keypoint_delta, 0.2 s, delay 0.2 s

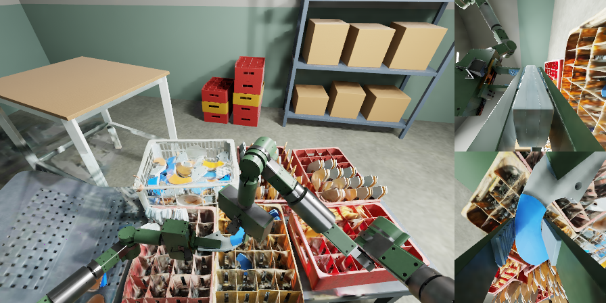R 36 597 356, -5 100 3, -72 -6 69, 35. L -35 617 331, 99 0 -14, 0 100 0, 12. Base. Camera 908, 0 62 79, 100 1 0

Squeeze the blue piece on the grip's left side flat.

R500495500489500512513501489 L499501500500490502500514502 B500500500
